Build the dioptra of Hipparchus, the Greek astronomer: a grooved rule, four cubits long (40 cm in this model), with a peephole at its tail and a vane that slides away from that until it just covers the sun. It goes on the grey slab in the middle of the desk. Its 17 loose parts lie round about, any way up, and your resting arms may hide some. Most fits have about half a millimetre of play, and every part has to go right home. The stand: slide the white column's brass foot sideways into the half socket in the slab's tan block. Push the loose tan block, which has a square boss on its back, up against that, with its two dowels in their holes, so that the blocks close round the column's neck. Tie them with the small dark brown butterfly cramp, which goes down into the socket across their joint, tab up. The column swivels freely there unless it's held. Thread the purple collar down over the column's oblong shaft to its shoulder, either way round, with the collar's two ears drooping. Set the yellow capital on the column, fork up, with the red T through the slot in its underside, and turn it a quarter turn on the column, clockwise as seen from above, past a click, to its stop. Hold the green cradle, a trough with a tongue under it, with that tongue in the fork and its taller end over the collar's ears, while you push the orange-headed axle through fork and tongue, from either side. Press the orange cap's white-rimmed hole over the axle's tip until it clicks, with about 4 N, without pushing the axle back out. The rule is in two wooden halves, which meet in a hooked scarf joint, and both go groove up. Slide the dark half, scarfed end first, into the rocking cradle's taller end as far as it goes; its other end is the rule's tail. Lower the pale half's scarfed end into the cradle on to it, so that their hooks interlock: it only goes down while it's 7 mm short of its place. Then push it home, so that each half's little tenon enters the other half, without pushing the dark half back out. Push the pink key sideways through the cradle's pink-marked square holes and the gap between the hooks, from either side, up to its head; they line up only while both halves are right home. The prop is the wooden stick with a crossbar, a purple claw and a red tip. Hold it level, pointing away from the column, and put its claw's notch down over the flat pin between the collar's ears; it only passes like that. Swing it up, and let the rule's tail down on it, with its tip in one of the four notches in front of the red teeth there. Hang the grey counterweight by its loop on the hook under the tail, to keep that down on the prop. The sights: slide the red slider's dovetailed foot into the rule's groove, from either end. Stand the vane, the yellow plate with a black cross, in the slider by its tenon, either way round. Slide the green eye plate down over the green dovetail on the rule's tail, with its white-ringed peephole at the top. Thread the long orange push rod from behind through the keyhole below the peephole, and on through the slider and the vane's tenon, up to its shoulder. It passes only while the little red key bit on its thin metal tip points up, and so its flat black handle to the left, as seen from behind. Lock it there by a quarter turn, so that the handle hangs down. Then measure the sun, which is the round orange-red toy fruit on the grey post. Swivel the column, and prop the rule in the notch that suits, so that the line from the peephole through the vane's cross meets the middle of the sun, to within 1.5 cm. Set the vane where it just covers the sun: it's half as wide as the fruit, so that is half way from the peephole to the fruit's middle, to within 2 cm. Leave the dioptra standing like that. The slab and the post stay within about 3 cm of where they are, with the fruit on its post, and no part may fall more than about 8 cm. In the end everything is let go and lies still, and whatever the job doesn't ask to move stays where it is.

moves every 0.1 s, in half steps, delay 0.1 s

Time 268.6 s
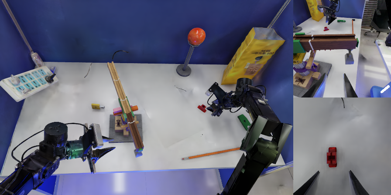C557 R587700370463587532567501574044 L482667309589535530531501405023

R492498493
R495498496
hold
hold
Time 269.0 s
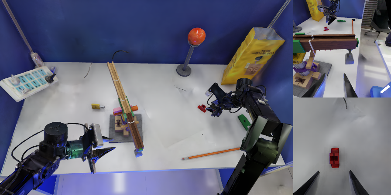C557 R587700370462587531567502575044 L482667309589535530531501405023

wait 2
R494516507
R485532514
R484540520
R486544519
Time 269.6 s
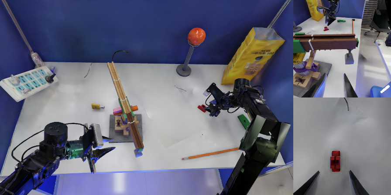C557 R584703371461587531566502576044 L482667309589535530531501405023

R492534514
R497530512
R500520508
R505512506
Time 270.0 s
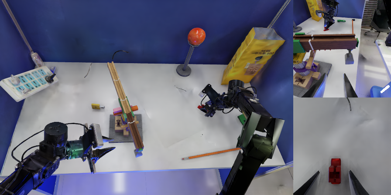C557 R582707373461586531566503575044 L482667309589535530531501405023

R506508502499500498465
R506508502499500498465
R506508502499502498478
R506510500499502498491
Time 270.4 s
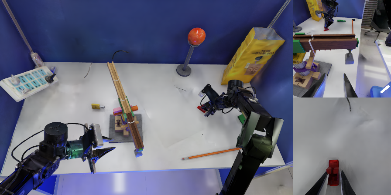C557 R582707373461586531565502576018 L482667309589535530531501405023

R506508502499502498491
R504508501499500498491
R504476499
R503444497
R499448498
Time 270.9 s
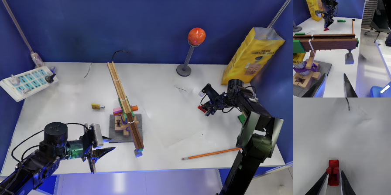C557 R583705373462588530566503575018 L482667309589535530531501405023

R496464499
R496486499
R496488499
R496488499
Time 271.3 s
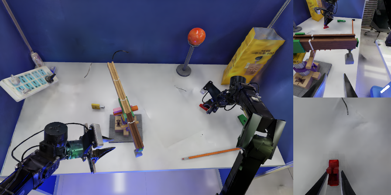C557 R583702373462588530566503575018 L482667309589535530531501405023

R496488501
R496488501
R498490501
R498494501
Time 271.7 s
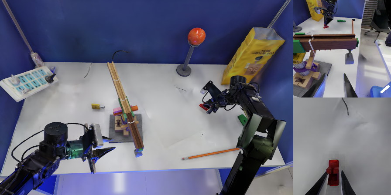C557 R583701373462587530566502575018 L482667309589535530531501405023

R498496501
hold
hold
hold
